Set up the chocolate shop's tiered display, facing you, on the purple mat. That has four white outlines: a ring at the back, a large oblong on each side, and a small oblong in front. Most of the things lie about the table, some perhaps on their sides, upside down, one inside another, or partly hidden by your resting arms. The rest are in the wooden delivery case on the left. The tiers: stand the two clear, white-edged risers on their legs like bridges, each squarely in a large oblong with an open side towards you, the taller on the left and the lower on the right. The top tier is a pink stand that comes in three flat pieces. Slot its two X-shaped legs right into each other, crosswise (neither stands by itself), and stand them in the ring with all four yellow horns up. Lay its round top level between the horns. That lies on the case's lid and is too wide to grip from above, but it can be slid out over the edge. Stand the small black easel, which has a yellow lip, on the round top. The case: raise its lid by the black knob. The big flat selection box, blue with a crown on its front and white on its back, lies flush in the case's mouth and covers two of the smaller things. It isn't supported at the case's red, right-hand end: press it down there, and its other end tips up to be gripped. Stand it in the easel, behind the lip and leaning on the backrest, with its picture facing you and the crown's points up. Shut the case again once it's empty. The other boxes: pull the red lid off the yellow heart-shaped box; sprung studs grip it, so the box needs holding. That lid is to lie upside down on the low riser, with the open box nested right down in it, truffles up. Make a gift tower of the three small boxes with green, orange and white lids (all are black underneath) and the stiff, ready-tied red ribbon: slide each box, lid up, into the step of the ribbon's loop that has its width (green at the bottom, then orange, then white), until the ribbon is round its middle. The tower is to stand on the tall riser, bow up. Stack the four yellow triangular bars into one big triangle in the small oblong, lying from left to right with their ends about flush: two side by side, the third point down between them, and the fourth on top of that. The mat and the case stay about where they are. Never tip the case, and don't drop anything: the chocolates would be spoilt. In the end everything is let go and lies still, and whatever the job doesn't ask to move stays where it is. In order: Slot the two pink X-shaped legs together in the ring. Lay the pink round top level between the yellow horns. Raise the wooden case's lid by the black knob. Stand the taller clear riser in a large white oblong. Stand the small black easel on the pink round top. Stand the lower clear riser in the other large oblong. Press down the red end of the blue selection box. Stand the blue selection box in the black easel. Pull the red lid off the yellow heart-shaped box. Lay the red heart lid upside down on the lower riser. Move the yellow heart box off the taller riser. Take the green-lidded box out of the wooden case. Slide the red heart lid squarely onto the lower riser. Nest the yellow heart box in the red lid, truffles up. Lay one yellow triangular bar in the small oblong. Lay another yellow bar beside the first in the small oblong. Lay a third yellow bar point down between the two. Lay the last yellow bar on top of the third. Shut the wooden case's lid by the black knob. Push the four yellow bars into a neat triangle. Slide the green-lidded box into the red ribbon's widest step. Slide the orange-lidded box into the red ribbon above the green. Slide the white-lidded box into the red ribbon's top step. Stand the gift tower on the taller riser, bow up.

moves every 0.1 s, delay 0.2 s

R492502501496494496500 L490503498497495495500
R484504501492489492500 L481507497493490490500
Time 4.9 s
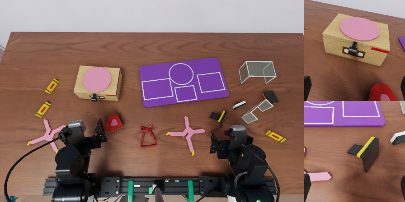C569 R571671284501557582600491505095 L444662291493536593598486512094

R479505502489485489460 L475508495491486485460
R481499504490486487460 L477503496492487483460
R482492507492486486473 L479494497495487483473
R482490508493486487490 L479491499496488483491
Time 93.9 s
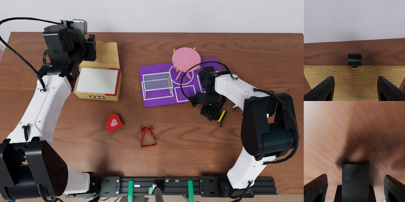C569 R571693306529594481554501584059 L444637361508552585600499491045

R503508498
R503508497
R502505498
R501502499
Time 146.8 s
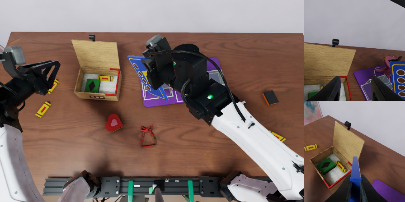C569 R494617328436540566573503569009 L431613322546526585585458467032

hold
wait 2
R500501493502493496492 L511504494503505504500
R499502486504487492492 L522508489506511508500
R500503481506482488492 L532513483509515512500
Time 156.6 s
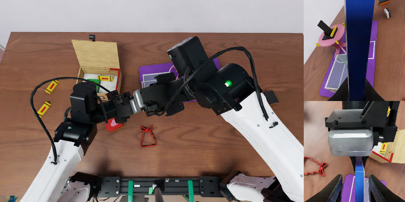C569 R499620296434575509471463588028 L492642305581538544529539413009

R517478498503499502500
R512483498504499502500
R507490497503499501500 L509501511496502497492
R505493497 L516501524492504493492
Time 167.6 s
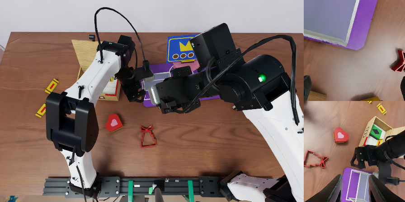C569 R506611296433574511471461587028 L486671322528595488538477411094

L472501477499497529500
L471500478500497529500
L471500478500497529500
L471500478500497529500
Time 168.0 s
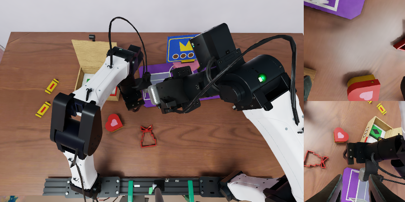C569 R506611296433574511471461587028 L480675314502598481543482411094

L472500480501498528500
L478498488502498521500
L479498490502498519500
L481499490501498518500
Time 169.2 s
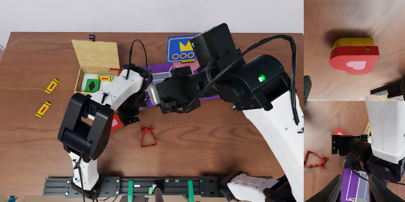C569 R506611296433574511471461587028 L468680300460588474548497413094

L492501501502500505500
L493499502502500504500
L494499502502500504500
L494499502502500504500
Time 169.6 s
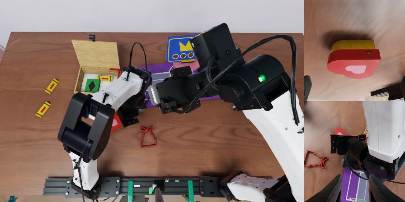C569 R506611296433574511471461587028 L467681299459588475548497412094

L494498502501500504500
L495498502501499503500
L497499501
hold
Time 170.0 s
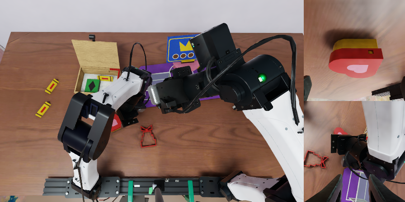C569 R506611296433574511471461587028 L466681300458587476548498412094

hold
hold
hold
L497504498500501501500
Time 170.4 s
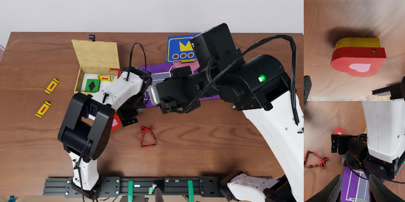C569 R506611296433574511471461587028 L466681300457587476548500412094

L493509497
L491514495
L490515496
L492510498
L492508499
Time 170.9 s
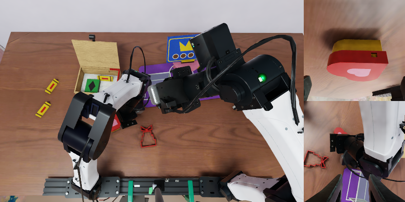C569 R506611296433574511471461587028 L464684299455586476548501412094

L494509499
L494509498
L495507499
L495506499
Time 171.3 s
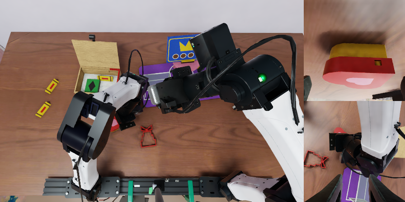C569 R506611296433574511471461587028 L463687298455586476549501413094

L494508499
L494509499
L494508499
L495506499
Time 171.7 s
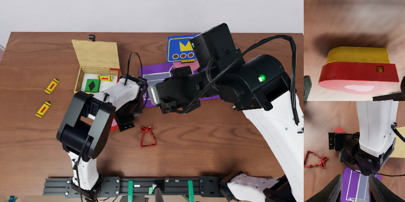C569 R506611296433574511471461587028 L462689297455586477549501413094

L496504499
L497502500
L498502501
L498502501
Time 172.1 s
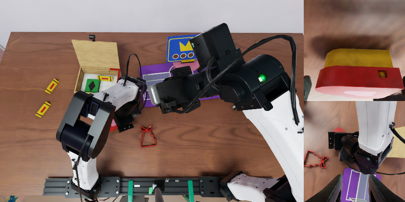C569 R506611296433574511471461587028 L461691297455586476549501413094

L498502500
hold
hold
hold
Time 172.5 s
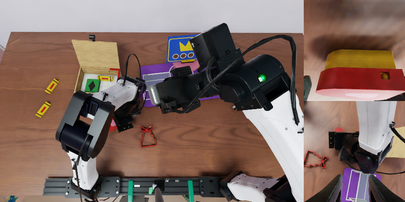C569 R506611296433574511471461587028 L460691297455586476548501412094

hold
L500500501500500500460
L500500501500500500460
L500500501500500500460
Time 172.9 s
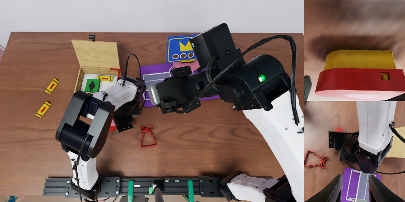C569 R506611296433574511471461587028 L460691297455586476547500412084

L501500501500500500460
L501500501500500500460
L501500501500500500460
L501484501
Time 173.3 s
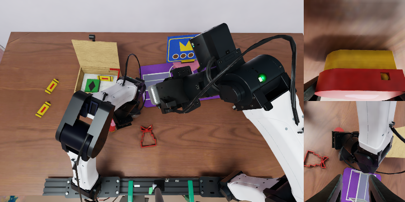C569 R506611296433574511471461587028 L460691297455586476547500412068

L501469501
L502471503
L505479510506500497490
L505485509506500497490
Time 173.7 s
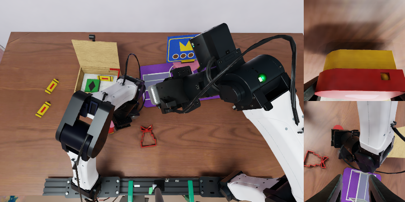C569 R506611296433574511471461587028 L459688295454584472547497412068

L504486507505500497490
L504487507505500497490
L504487507505500497490
L503489506504500498490
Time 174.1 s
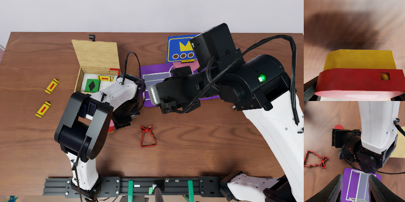C569 R506611296433574511471461587028 L459687295454585473547498412068

L502493504
L501497501
hold
hold
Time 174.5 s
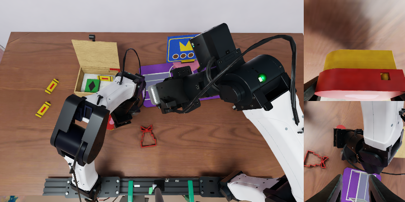C569 R506611296433574511471461587028 L460684297456586477547500412068

hold
R498508500499505506500 L504498501503493498490
R496515500498511511500 L508497501506485497490
R498520495496516514540 L511495501509478496490
R499517491494518515540 L513495501510474496490
R499516491493519516540 L513494500510472496490
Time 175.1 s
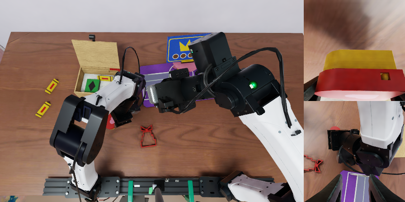C569 R504616298429568517479457588039 L461683298458588477552503415068

R497519492492519516524 L514495500510471495490
R498523493491520515512 L514494500509470495490
R499524495491521515500 L515494501509469495490
R499523497492521515500 L515493501508469495490
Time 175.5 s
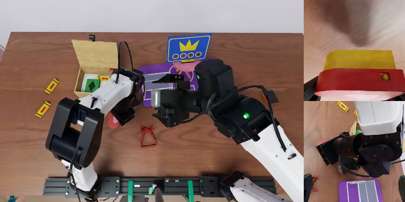C569 R502622297421554529504456590091 L464681298467591477571508430068

R500524498492522515500 L515493501507469495490
R500525499492522515500 L516492501506469495490
R501525501492523515500 L516492501506469494490
R502524503492524516500 L516492501505469494490
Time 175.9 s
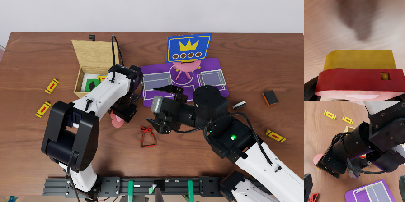C569 R500630296419541542527462589091 L468679299477595478587510453068

R503524504492524516500 L516491502505468494490
R504524505493525516500 L516490503504468494490
R505525505493525516500 L516490502503468494490
R505530507492525515500 L516489502503468494490
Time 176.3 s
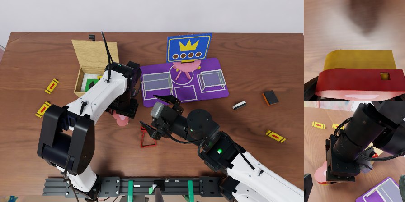C569 R498637295421528555548473583091 L472676300487597478597508479068

R506532507492525514500 L517488502502469494490
R507531507493526514500 L517487502501469493490
R508530507493526515500 L517487503500468493490
R511522507494521509500 L516487502499468493490
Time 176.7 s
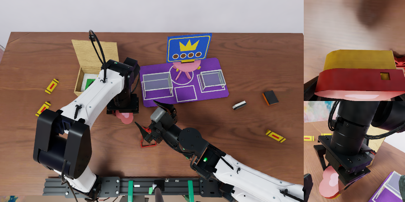C569 R495645295429517568567488573091 L476672301498598481600504507068

R513514507496515504500 L516486502499468492490
R512501505499510503500 L516485502498469492490
R507499503500506502500 L517484502497469492490
R505500500500504501500 L517484503496469492490
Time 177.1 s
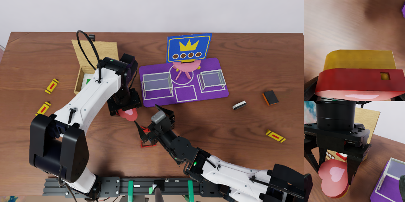C569 R496651296439515578579497562091 L479668302508598483594498535068

R504500499 L516484502495469491490
R503500500 L516483502495469491490
R502499500 L516482502494469491490
L517481502493470490490
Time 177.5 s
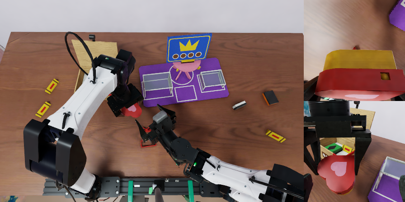C569 R497651296442515580581498559091 L483663304519597485580493560068

L516480502492470490490
L516480501491470490490
L516479501491471490490
L516478500490471489490
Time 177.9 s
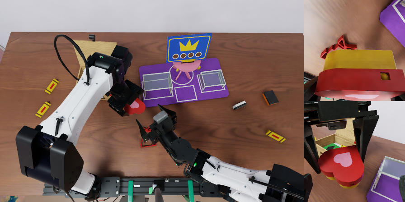C569 R497651297443514581582498558091 L486658305530595488560491580068

L516478500489471489490
L516477500488471488490
L516477500488472488490
L499483507490474490490
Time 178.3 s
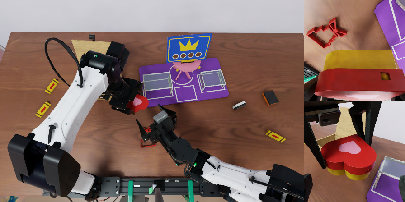C569 R497651297443514581581498558091 L489651306540591491536493593068

L483490513493477493490
L475495516496481495490
L483498511497487496490
L488498508498491496490
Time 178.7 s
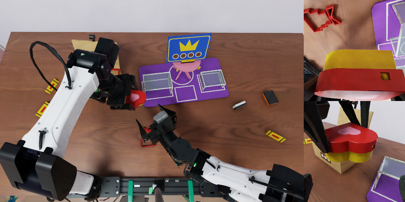C569 R497651297443514581581498558091 L486647309547588497511498599068

L490498507498492496490
L489499507498492496490
L491499506498493496490
L494499505498494496490
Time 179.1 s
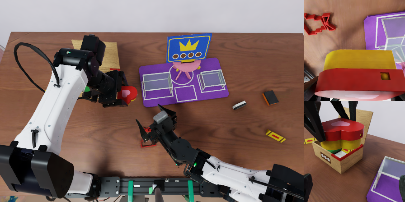C569 R497651297443514581581498558091 L479647312548588501500498600068

L496499505498495497490
L497499505498495497490
L497499505498495497490
L497500505498495497490
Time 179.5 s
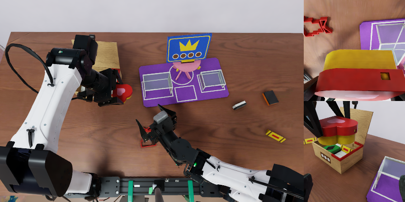C569 R497651297443514581581498558091 L475647313548588504495498600068

L498500505498495497490
L500500504498496497490
L502500503498497497490
L503500503499498497490
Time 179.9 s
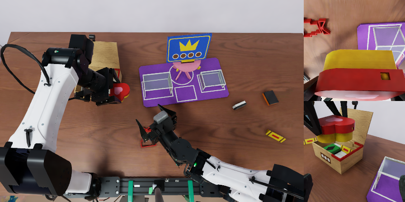C569 R497651297443514581581498558091 L473646314548588505492499600068

L504500503499498497490
L504500503499498497490
L503500502498499497490
L503501501498499497490
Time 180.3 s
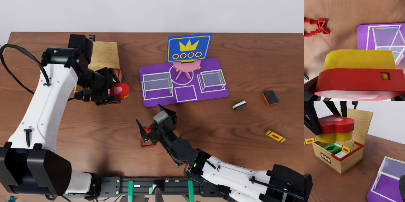C569 R497651297443514581581498558091 L473646314548588505491499600068

L502502502
L501504501
L500504500
L500504500
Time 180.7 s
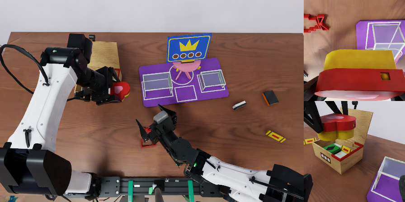C569 R497651297443514581581498558091 L473645315550586506490499599068

L500503500
hold
hold
hold
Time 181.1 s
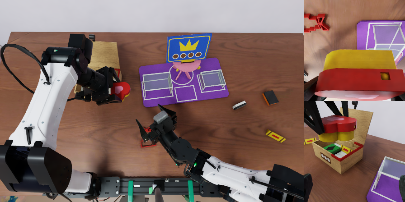C569 R497651297443514581581498558091 L473646315550586505490501599068

R491500506500496500500
R482500512500493500500
R474500518500490500500
R469497521500489500500
R466494521501487501500
R466494520501487501500
